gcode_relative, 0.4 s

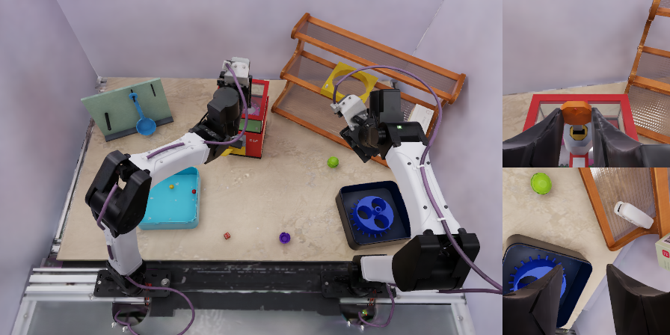R 328 -325 218, 57 -4 -82, 54 -74 41, 44. L 493 22 283, 99 -15 0, -15 -99 0, 27. Camera -155 3 963, 48 -2 -88, 0 -100 2

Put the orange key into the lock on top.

T1 G91 G1 X0.0 Y0.0 Z0.0 A0.0 B0.0 C0.0 S45.4
T2 G91 G1 X0.1 Y-0.8 Z-2.6 A0.0 B0.0 C0.0 S0.0
